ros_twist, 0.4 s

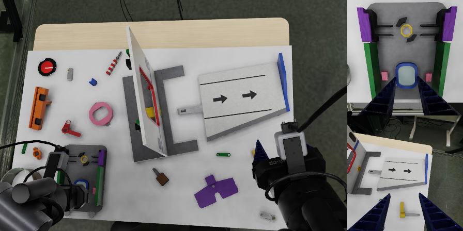R 245 -319 200, 72 19 -67, 26 -97 0, 56. L 122 164 26, 17 1 -99, 1 -100 0, 41. Camera 155 -203 856, 21 13 -97, 3 -99 -13

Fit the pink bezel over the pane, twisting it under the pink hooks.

right_twist: {linear: {x: 0.000, y: 0.000, z: 0.000}, angular: {x: 0.00, y: 0.00, z: 0.00}}
right_gripper: {position: 0.057}
left_twist: {linear: {x: -0.005, y: 0.001, z: -0.001}, angular: {x: 0.00, y: 0.00, z: -0.01}}
left_gripper: {position: 0.056}
